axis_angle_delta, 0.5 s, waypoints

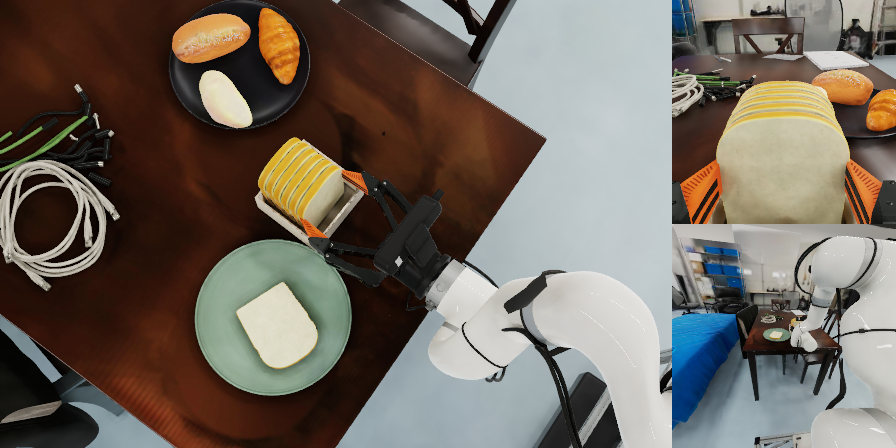R 809 -50 80, 100 -4 -8, -4 -100 0, 98. Camera 558 249 1429, 15 -20 -97, -81 -58 0

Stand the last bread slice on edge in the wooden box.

position: 0.1 -0.1 -0.1; rotation: -0.07 -0.01 -1.00 0.5; gripper: 12.0
